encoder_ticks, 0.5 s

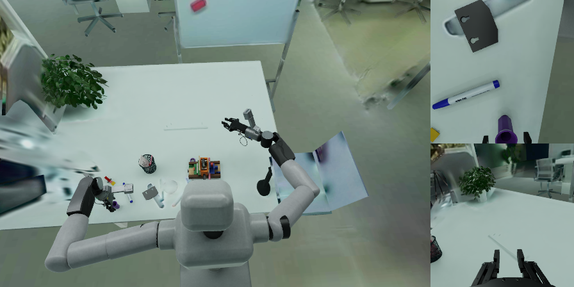R joints 53 47 -62 -73 70 4 30, 623 -104 262, 60 79 -15, 77 -61 -16, 26. L joints -86 100 110 -96 0 4 -67, 252 531 69, -1 0 -100, -99 -15 0, 57. Camera -170 4 1345, 51 -3 -86, -6 -100 0
2655,2579,1348,1218,2847,2093,2386,26,1071,3189,3300,951,2044,2092,1289,57

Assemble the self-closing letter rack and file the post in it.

2655,2579,1348,1218,2847,2093,2386,27,1073,3185,3302,954,2040,2099,1292,15
